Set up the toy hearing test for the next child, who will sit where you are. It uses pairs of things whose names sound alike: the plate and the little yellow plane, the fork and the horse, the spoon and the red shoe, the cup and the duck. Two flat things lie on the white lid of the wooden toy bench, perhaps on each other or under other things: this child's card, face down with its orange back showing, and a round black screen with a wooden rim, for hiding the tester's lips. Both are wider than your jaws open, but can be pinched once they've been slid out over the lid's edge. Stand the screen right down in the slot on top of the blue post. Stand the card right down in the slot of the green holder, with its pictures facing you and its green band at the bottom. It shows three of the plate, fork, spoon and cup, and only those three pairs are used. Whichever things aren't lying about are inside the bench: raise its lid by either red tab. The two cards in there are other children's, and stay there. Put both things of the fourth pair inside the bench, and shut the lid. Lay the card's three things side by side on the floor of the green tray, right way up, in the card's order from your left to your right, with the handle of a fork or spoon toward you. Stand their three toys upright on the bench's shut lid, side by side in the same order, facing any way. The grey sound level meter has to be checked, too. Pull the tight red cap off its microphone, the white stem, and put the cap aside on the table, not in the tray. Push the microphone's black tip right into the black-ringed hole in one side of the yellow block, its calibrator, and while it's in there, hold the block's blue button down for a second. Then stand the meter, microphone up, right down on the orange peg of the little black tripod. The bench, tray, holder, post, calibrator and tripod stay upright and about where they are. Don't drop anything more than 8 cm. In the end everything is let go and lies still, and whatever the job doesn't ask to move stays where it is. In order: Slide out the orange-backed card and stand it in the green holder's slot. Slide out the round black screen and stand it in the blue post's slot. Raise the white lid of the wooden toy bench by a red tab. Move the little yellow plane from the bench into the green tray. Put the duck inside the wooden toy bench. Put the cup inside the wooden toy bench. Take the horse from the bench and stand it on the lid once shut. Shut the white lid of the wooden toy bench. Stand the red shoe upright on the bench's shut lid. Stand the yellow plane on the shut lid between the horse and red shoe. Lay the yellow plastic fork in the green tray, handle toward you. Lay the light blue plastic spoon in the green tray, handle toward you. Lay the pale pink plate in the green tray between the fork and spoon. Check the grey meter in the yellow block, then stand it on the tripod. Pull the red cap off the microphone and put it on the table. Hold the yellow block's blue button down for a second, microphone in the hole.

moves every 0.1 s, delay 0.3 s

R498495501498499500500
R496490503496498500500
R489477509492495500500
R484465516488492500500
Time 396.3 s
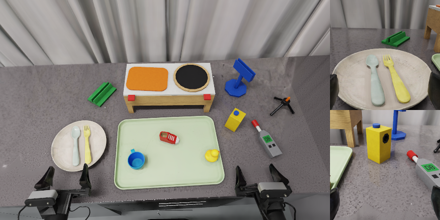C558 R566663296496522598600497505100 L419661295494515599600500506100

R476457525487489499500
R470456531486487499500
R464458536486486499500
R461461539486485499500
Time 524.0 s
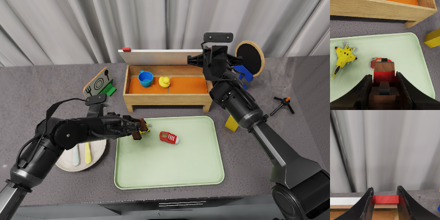C558 R531615375500531595600500500024 L472633318553572545585452478024

R500528473495501500500
R500530475495501500500
R500531477495502500500
R500532479495502500500
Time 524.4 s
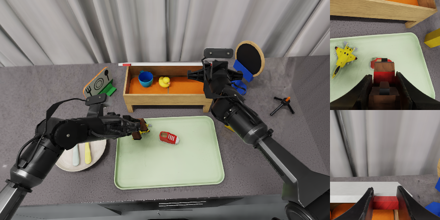C558 R531622366500535594600500501024 L472633318553572545585452478024

R500534481494502500500
R501536482494502500500
R501536484494502500500
R501536486495502499500
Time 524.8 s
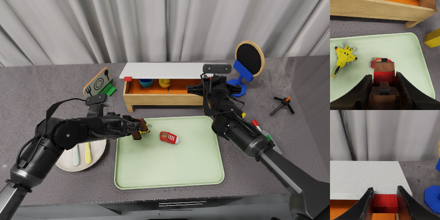C558 R531629360499538592600500501024 L472633318553572545585452478024

R501533489495502499500
R502531491495502499500
R502531493495502498500
R502531493494503498500
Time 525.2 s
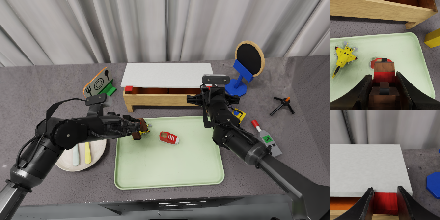C558 R531638356499541591600501501024 L472633318553572545585452478024

R502529494494503498500
R502529495494503498500
R503531495494503498500
R504533495494504498500
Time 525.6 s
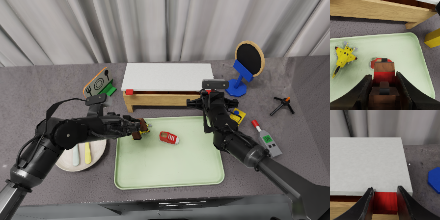C558 R531641355498542591600501502025 L472633318553572545585452478024

R504532496493504498500
R504532496493504498500
R504531496493504498500
R504530496493504498500
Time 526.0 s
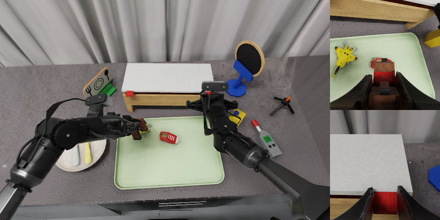C558 R531642355498542591600501502025 L472633318553572545585452478024

R504529497494504498500
R504527497494504498500
R504527497494504498500
R504526497494504498500
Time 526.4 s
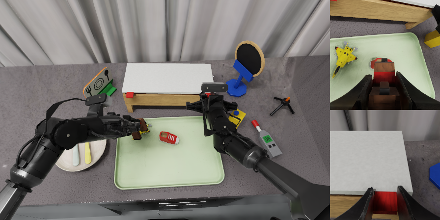C558 R531644355498543590600501502025 L472633318553572545585452478024

R504525497494504498500
R503521497495503498500
R503513498497502498500
R503512498497502498500
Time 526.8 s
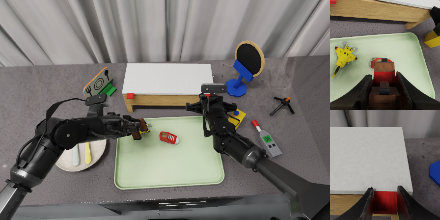C558 R531646355498544590600501501025 L472633318553572545585452478024

R502512498497502498500
R502512498497501498500
R503512498497501498500
R502512498497501498500
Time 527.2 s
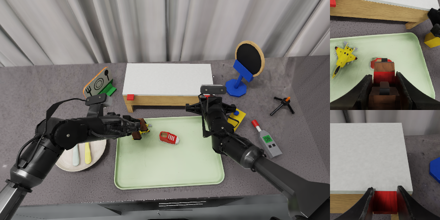C558 R531647355499545590600501500024 L472633318553572545585452478024

R502512498497501498500
R503512498497501498500
R503512498497501498500
R502512498497501498500
R502512498497501498500
R502511498497501498500
R502511498497501498524 L499498507502500501500
R502511498497501498524 L499496514504499502500
R503505500499501498514 L498493527508500504500
R505491504503501499500 L498491538511499506500
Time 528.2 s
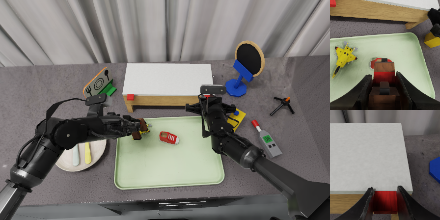C558 R531649354499546589600501500034 L473633318553572545585452477024

R505486504504501500500 L498491538511499506500
R505486504504500500500 L497488540513499506500
R504487503503500500500 L497485542514499507500
R502489503 L496483543515499507500
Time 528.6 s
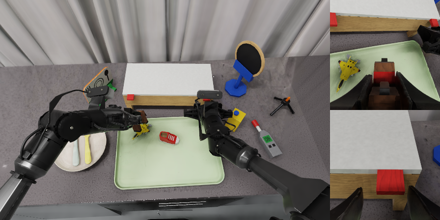C558 R530654353500550586600500500048 L473631325550571550587457474024

R499492499 L496482545516499507500
R499496496 L496482547517499507500
R498497495 L495483544516499507500
R498497490 L494485545517499507500
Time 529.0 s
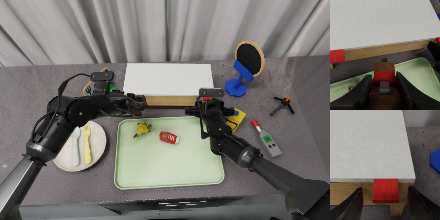C558 R531651354500548588600500500048 L473627337545568557589468468024

R498496485 L494486547518499508500
R499497484 L494486543518499507500
R499499480498498499500 L494489544518499507500
R497500477498496498500 L494491545519499507500
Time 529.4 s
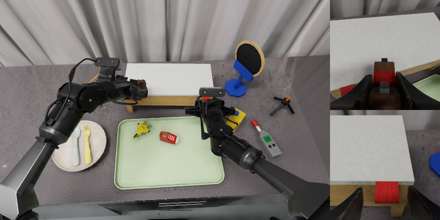C558 R531648352500546589600501500048 L473626351540564565591479464024

R497501480498496498500 L494489538518499505500
R493506483497491497500 L494488530516499504500
R490512485496485496500 L493485524515499503500
R483517485496479496500 L493481516513499502500
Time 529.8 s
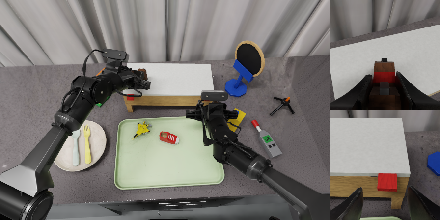C558 R530645347498546589600501502048 L473629364536559572592492461024

R479519486497475496500 L493479510511499501500
R476520486497473497500 L494478506509499500500
R475519486498472497500 L494478504508499500500
R474518486499472497505 L494478504508499500500
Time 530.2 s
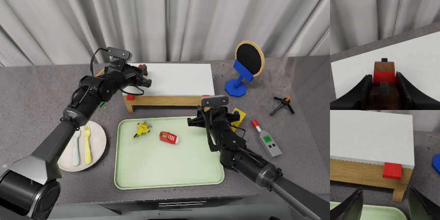C558 R529646342485548587598496519048 L472632370534555576592498460024

R473518485499472499505 L494477504508499500500
R472518484499472500500 L495483503507499499500
R471518482499472502500 L497491501505499499500
R471519482498472503500 L499505499
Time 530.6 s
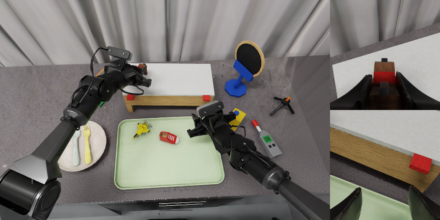C558 R523651338464549580588490546052 L472631371534554577592500460024

R471521482497473505500 L500518498500500500500
R471520482497473507500 L500519498
R471518482497473509500 L501516498
R471515482497475512500 L502510499
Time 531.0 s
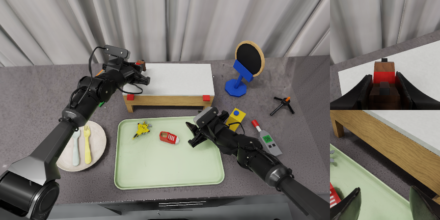C558 R517655334444548567570485569052 L471631372533551580592501461024

R473511483497478514500 L502506499
R477505486496483514500 L502504499
R480501489496486515500 L502503498
R482498491496489516500 L502503498
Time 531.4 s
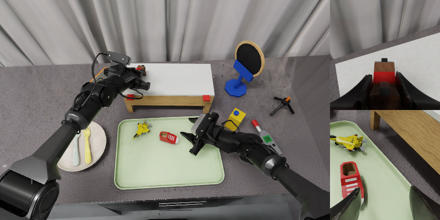C558 R511661329427548548548486587052 L471635372533551580592502461024

R483495493497490516500 L502502498
R483493494497491516500 L502502498
R485490496497494516500 L502502498
R485489495497494516500 L502501498
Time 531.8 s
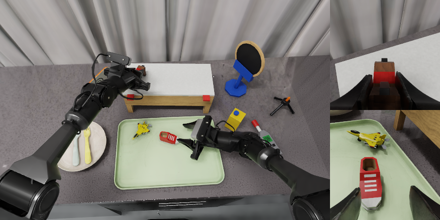C558 R508665326419546537537489592052 L471635372533551580592502461024

R485489495497494516500 L502500499
R487487497496496516500 L502499499500501500514
R489486498496498514500 L502499499
R491485499496500513500 L501499499500500500496
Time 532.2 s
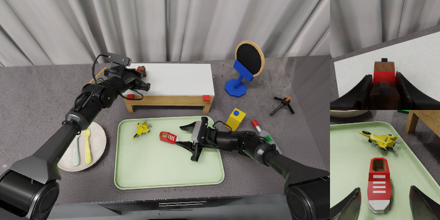C558 R506667325414542529528491596052 L471636372533551579592501461024

R491485500497500513500 L500499499500500500490
R491485500496501513500 L500500500500500500495
R491484500496501513500
R493484500497501512500
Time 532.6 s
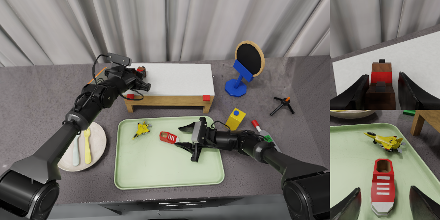C558 R505667324413542527525492596052 L471636372534551579592501460027

R494487501498502510500
R496490501498502507500 L499500500500500501517
R498495500499501504500 L499500500500500501517
R499499499 L500500500500500500508
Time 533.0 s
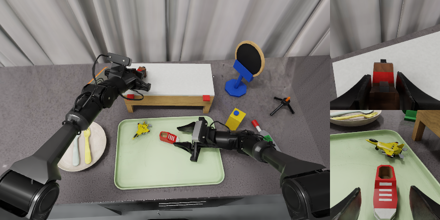C558 R504665324410536526526496597052 L471636372534551579592501460027

hold
hold
hold
hold
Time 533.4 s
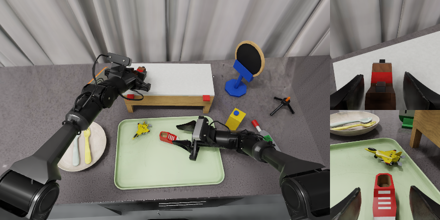C558 R503663324409533526527497596052 L471636372534551579592502460043

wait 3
R500504500 L498499498
R501508500499499500500 L497498497
R498514500498498500500 L495495492
R496518501497498500500 L492494489
R490517503 L489491482
R484513504 L487490478
